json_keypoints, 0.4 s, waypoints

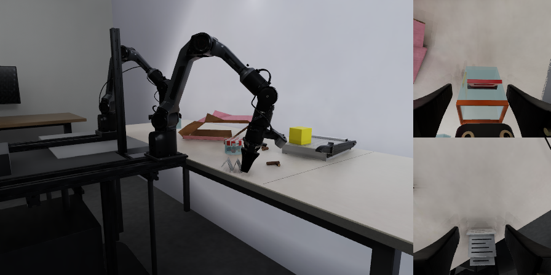R 145 -551 24, -17 20 -97, -75 -66 0, 70. L 219 118 47, 8 25 -96, -95 30 0, 83. Camera -471 -1174 271, 58 79 -18, 80 -60 -1
{"right": {"points": [166.2, -574.5, 139.6, 179.1, -521.3, 23.8, 111.8, -580.7, 23.8]}, "left": {"points": [209.1, 88.1, 162.8, 169.6, 134.0, 47.0, 268.0, 102.6, 47.1]}}

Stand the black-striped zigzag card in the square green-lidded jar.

{"right": {"points": [167.2, -576.2, 140.7, 178.6, -524.9, 24.7, 114.8, -581.3, 24.7]}, "left": {"points": [208.8, 89.9, 163.4, 168.2, 136.6, 48.1, 268.0, 105.1, 47.6]}}
